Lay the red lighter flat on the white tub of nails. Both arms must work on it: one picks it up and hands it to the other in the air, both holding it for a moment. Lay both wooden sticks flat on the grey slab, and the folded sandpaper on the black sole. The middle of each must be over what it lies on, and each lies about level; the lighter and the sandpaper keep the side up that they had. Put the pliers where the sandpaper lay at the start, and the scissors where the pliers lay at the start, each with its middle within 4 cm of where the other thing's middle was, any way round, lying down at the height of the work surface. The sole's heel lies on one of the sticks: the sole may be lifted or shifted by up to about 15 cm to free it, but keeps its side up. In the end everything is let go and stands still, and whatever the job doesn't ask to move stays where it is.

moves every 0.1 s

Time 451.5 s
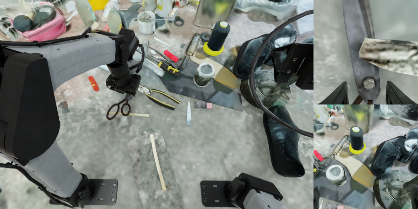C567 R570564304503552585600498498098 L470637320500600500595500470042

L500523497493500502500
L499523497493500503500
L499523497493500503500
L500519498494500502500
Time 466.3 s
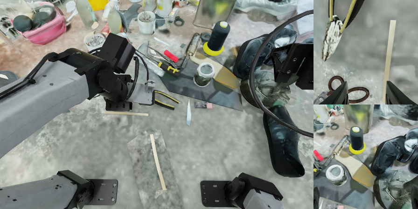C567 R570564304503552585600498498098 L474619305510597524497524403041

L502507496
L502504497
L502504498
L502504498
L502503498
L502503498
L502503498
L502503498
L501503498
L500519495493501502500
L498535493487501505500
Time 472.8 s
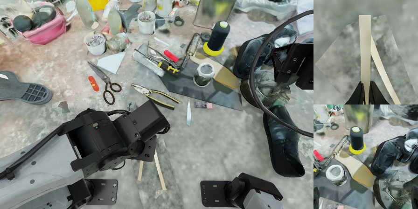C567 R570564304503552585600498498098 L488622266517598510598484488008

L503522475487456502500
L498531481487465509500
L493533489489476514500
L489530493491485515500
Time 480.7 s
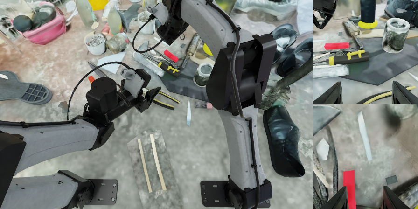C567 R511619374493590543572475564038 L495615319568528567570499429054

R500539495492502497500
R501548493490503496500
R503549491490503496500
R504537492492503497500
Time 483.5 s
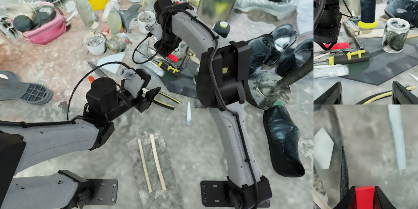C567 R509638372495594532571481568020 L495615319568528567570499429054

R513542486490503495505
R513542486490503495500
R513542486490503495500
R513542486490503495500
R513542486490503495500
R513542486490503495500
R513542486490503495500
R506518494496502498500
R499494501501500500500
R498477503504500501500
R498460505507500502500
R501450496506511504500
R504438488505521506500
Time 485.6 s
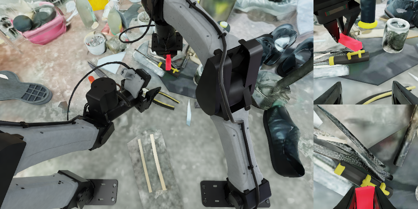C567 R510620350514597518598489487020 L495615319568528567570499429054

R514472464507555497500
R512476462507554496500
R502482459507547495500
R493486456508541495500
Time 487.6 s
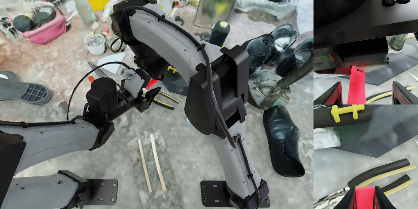C567 R501618326529596507569484430020 L495615319568528567570499429054

R512486499503502497500
R511486501504502498500
R512486501504502498500
R511486501504502498500
R512486500504502498500
R512486500503502498500
R512486500503502497500
R511486500504502498500
R510486501504502498500
R511486501504502498500
R511486501504502498500
R511486501504502498500 L493506500
R511486500504502498500 L485513500
R512486500503502498500 L487514499
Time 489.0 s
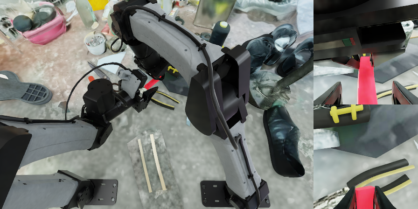C567 R501618326529595507569485430020 L492616320567527569571499430054

R510488500503502498500 L495510497
R509491501503502498500 L502501497
R509492501503502498500 L501500499
R509492501502502498500 L501500499
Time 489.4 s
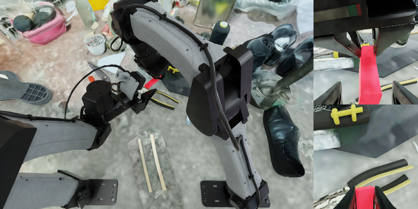C567 R501617326529595508569485429020 L492618319568528568571499429054

R509492500502502498500
R508492501502502498500
R508492501502502498500
R508492501502502498500
R508492501502502498500
R508492501502502498500
R507492502503501499500
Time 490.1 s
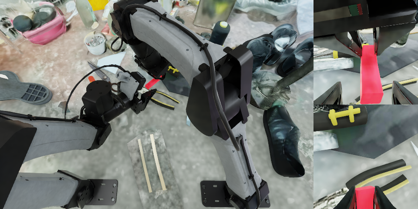C567 R502617326530595508569484429020 L492618319568528567570499429054

R506492502
R506493502
R507493501
R506494501
R506494500
R506494501
R506494500
R506494500
R506494500
R506494500
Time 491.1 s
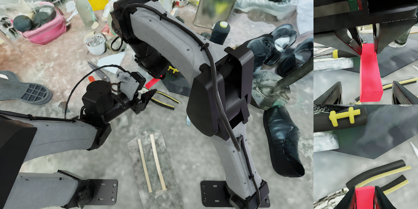C567 R502616326530595508569485429020 L492618319568528567570499429054

R507494500
R506495501
R505497501
R505498501
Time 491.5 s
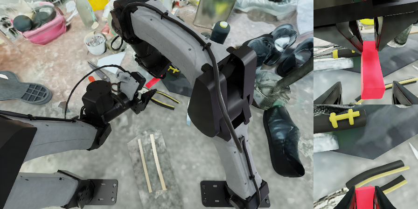C567 R502615326530595509569485429020 L492618319568528567570499429054

R505498501
R505498501 L503493500
R505498501 L507487500
R505498500 L506485501
R504498500 L505479505504500499500
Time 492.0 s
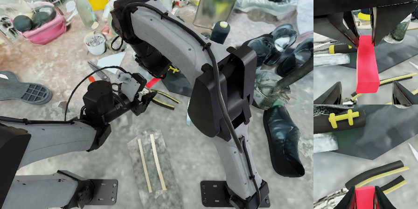C567 R502615326530595509569485429020 L492619317569532566570497428054

R504498501 L503482507504499499500
R504498501 L504482508505499499500
R504498501 L504481508505499498500
R504498501 L504481508505499498500
R504498501 L504481508505499498500
R504498501 L504481508505499498500
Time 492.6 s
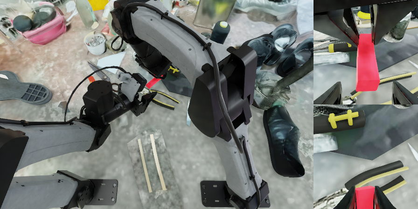C567 R503615325531595509569485429020 L492619317569532565570497428054

R503498501 L504481508505499498500
R503499501 L503485506504499499500
L502489505503499499500
L502489505503499499500
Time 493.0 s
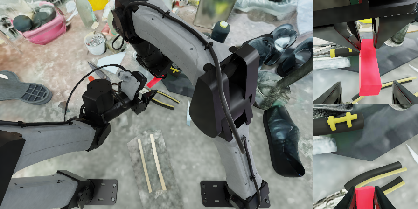C567 R503615326531595509568485428020 L493617318569530566570498428054

L502490505503499499500
L502490505503499499500
L502490505503499499500
L502490505503499499500
L502490505503499499500
L502491504
L501493503
L500495502
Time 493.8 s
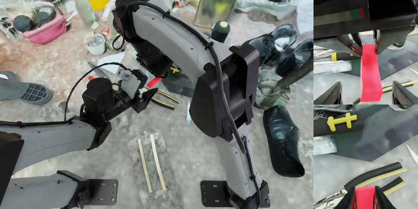C567 R503615326531595509568485428020 L493616319569529567570499429054

L500496501
L500496501
L500497501
L500498501
L500498501
L500498501500499500495
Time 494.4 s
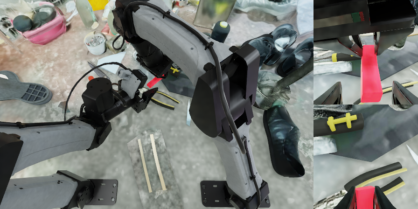C567 R503615326531595509568485428020 L493615319569529567570499429054

L500498501500499500495
L500498501500500500490
L500499501500500500490
L500499500500500500490
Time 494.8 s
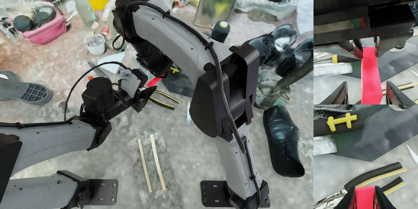C567 R503615326531595509568485428020 L493615319568528567570500429040

L500500500499500500490
L500500500499500500490
L500500500499500500490
L500500500499500500490
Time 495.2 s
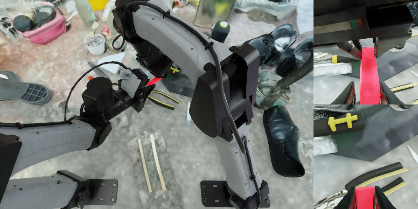C567 R503615326531595510568486428020 L493615319569528567570500429025

L499500500499500500490
L499500500500499500490
L499500501500499500490
L499500501500499500491
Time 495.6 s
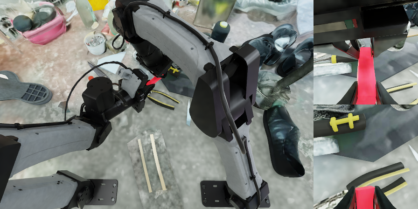C567 R503615326530595510568486428020 L493615319569529567570500428019

L499500500500500500495
L499500500500500500495
L499500500500500500495
L499500501500499500505
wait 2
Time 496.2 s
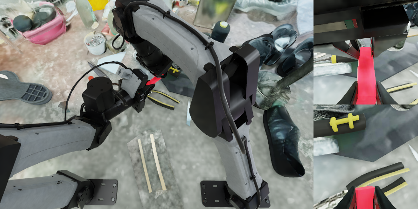C567 R503615326530595510568486428020 L493615319569529567570500428019

R500500499499500500530
R500500499499500500530
R498500501500500500517
R497501503
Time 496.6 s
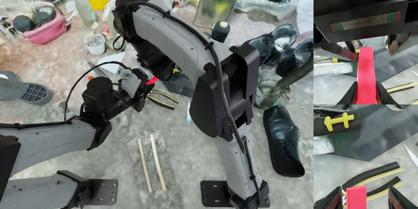C567 R504615325532594508568484428049 L493615319568529567570500429019

R497501504
R496501505
R506496512
R516492520
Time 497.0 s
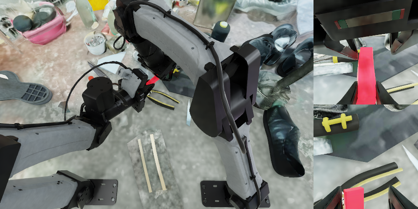C567 R506614326532594508567483428049 L493615319568529567571500429019

R528487523
R534486521502499502500
R536484513502498501500 L487498512497496501500
R537481506502497501500 L473496524494491503500
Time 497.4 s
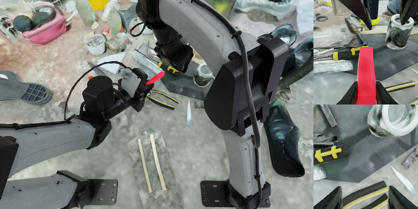C567 R519610330532595507565483426049 L491616321566532568572498431019

R522487504502497501500 L458491540493485504500
R509495504502496501500 L450486548495482504500
R498503504501496501500 L445487553496479505500
R496505503 L443492554496478505500
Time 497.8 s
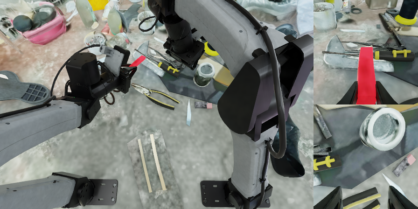C567 R524607330531595508567484427049 L475611336549540577585496448019

R495503503 L442500554495477505500
R495503504 L440509553494476505500
R495503504 L439513552495475504500
R495503504 L438513553497474503500
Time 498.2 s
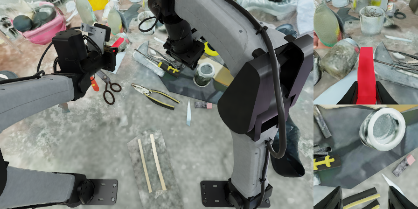C567 R524607330531595508567484428049 L457609354527543586595499470019

R495503504 L437517552498473502500
R495503504 L436518552500473501500
R496502502 L439519548502474501500
R497502501 L442519544502476500500
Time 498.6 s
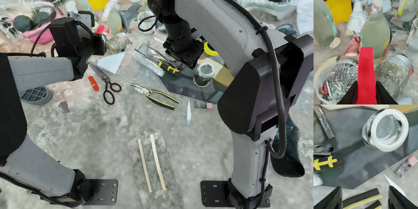C567 R523607331531595509567485428049 L439611372504540591600500496019

R497502500 L461517527500483500500
R497502500 L477515512499490500500
R497502500 L489511503499495500500
R497502500 L493511502499497500500
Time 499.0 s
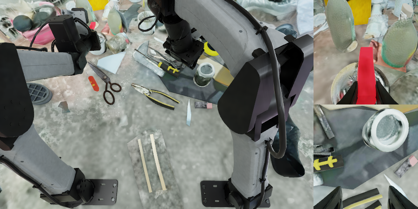C567 R523607331531595510568485428049 L432612376495539592600500506019

R497502500 L494512502498498500500
R497502500 L494513502498498500500
R498502500 L495513502
R499502500 L495513502
R499502500 L495513501
R499502500 L495513502
R499502500 L495513502
R499502500 L495513501
R498502500 L495513502
R498502500 L495513502
R498502500 L495513502
R499502500 L495513502
R499502500 L495513501
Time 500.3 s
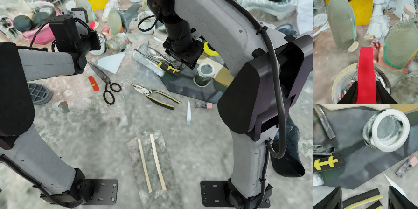C567 R523607331531595510568486428049 L432613376494539592600500507019

R499502500 L496512500
R499502500 L496507500
R499502500 L497505500
R499502500 L497505500
R499502500 L497505500
R499502500 L497505500
R499502500 L497505500
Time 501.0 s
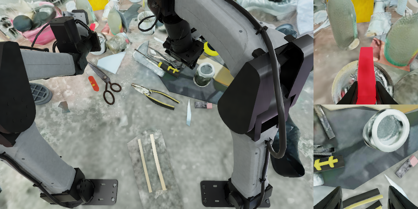C567 R523607331531595510568486428049 L431615376493540591600500507019

R499502500 L498504500
R499502500 L499502500
hold
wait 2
L498509501498500500500
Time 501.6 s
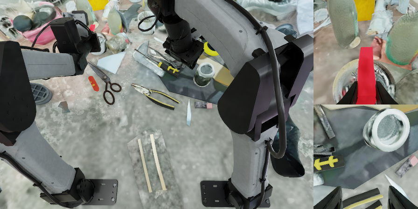C567 R523607331530595510568486428050 L431616376493541591600501508019

L495518501496499500500
L495524500495499500500
L496524499495500500500
L499519499496500500500
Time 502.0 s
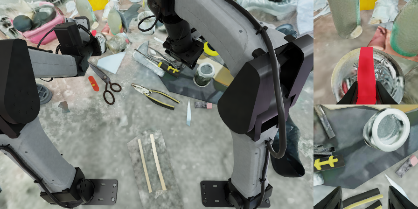C567 R523607331530595510568486428050 L430623376492545589600501509019

L500517499496500500500
L500515499496500500500
L500516499496500500500
L501513498497501500500
